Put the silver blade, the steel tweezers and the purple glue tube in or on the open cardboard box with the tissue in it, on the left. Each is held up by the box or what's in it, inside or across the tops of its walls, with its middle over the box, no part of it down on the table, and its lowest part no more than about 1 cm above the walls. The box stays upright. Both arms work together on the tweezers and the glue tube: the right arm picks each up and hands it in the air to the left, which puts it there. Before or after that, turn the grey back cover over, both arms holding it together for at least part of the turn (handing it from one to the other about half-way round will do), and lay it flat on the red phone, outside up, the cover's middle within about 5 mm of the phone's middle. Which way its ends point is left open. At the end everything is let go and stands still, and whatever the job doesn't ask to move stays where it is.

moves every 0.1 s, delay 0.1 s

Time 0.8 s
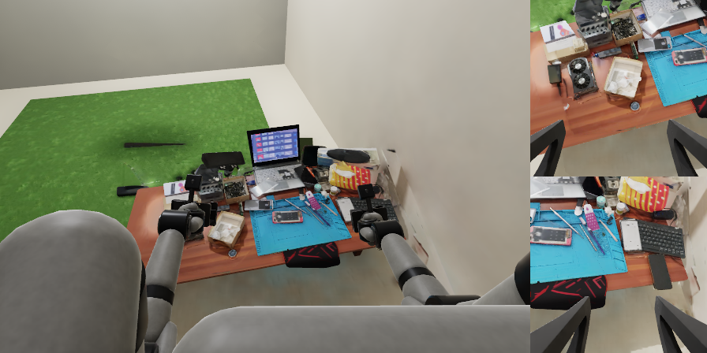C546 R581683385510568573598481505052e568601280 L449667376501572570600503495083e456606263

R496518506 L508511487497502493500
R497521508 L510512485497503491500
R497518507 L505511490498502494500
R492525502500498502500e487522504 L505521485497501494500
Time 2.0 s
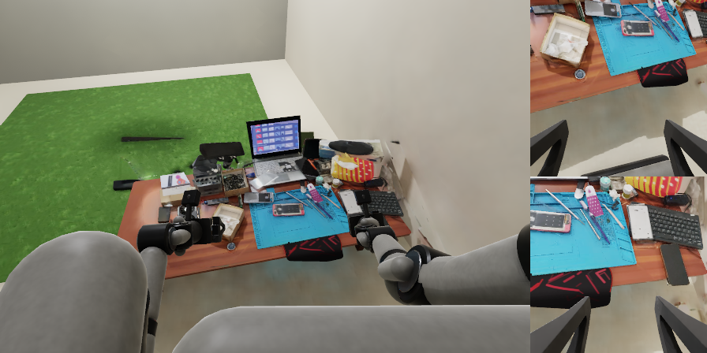C546 R580690383510569572598482504052e558595289 L461667358534573559594468487078e451609249

R501522501 L512526478495503489495
R500523501 L516524478496504487495
R500522501 L512523480496503489500
R500522501 L513525478496503489500
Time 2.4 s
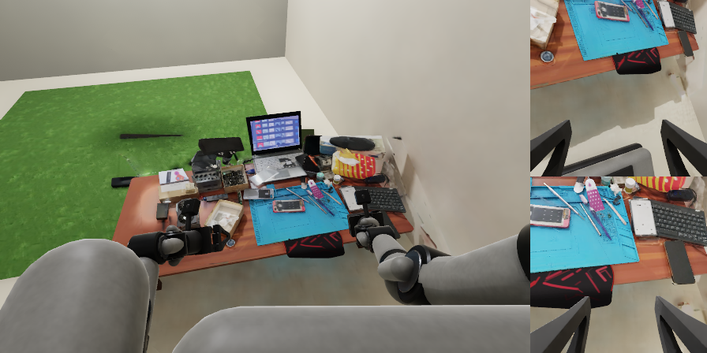C545 R583687385509568572598482505052e562592291 L469665351548570553586451486073e454607246

R501524501 L515524478496504488500
R501522501 L513523480496504489500
R501522500 L513524479496503489495
R500523501 L514525478495503488495
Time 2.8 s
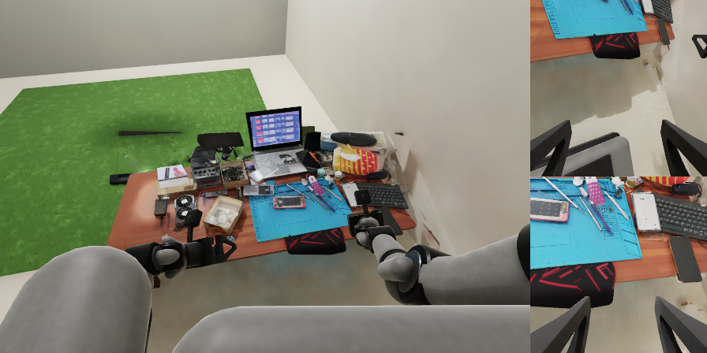C546 R582690382508568573598482505052e562595288 L475668339561563548576437485072e453610238

R500522500 L513524478495503489500
R500523500 L513524479496504489500
R500525500 L513526477495504487500
R500523500 L511525478495503489500
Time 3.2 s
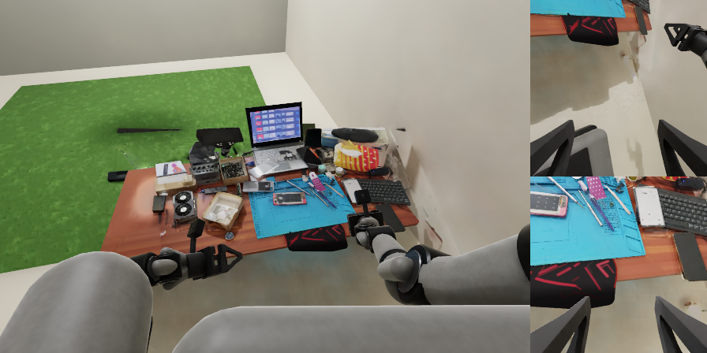C546 R581689383509568573598482505052e560594289 L480667333574553541564425484068e450608236

R500523500 L512527477495503489495
R499524500 L515526477495504487495
R500522500e500527496 L512524479495503489500
R500523500e500528496 L514525478495503489500
